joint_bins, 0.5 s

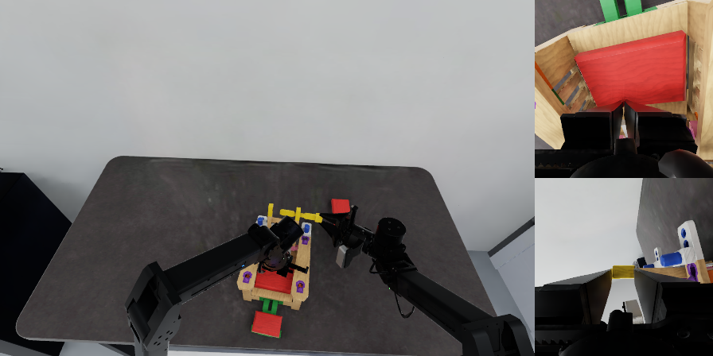R joints 12 84 41 31 -40 -84, 386 -111 209, 59 79 -16, -30 3 -95, 23. L joints -46 107 86 -52 0 -24, 288 2 92, 18 -21 -96, 39 91 -12, 0. Camera -55 41 886, 66 1 -75, 4 -100 2

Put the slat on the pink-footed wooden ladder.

136 131 131 129 136 130 0 128 128 128 128 128 128 0
